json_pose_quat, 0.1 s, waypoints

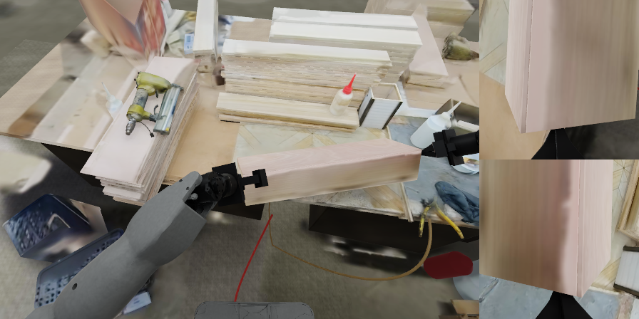R 570 -492 146, 28 48 -83, 90 18 40, 0. L 467 66 146, 47 -34 -81, -88 -19 -43, 0. Base. Camera 157 60 758, 54 1 -84, 1 -100 0
{"right": {"position": [0.570, -0.492, 0.146], "rotation": [0.032, -0.574, -0.766, -0.287], "gripper": 0.000}, "left": {"position": [0.467, 0.066, 0.146], "rotation": [0.032, -0.711, 0.634, -0.304], "gripper": 0.000}, "base": [0.000, 0.000, 0.000]}

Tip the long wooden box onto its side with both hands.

{"right": {"position": [0.600, -0.482, 0.156], "rotation": [0.011, -0.564, -0.767, -0.306]}, "left": {"position": [0.507, 0.076, 0.156], "rotation": [0.055, -0.701, 0.638, -0.315]}}
